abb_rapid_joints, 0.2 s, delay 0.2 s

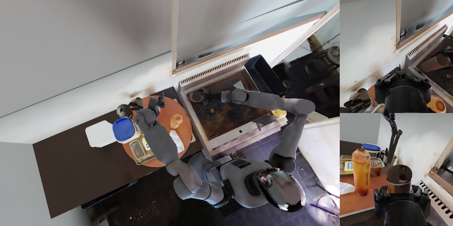R joints -136 -51 97 96 82 -12 -11, 612 51 184, 49 76 -42, 87 -40 29, 76. L joints 98 66 -30 -61 -119 25 60, 665 276 313, 50 -46 -73, -68 -74 0, 4. Camera 321 371 1345, 21 -9 -97, -40 -92 0
T_ROB_R: MoveAbsJ [-135.9,-50.8,97.5,95.8,82.4,-12.5,-11.1], vmax, fine, tool0;
T_ROB_R: g_MoveTo 75.8;
T_ROB_L: MoveAbsJ [98.3,65.8,-29.7,-61.0,-119.2,24.7,59.9], vmax, fine, tool0;
T_ROB_L: g_MoveTo 4.3;

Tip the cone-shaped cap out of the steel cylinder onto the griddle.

T_ROB_R: MoveAbsJ [-143.1,-67.9,104.0,81.1,100.6,-18.4,-1.9], vmax, fine, tool0;
T_ROB_R: g_MoveTo 35.0;
T_ROB_L: g_MoveTo 0.0;
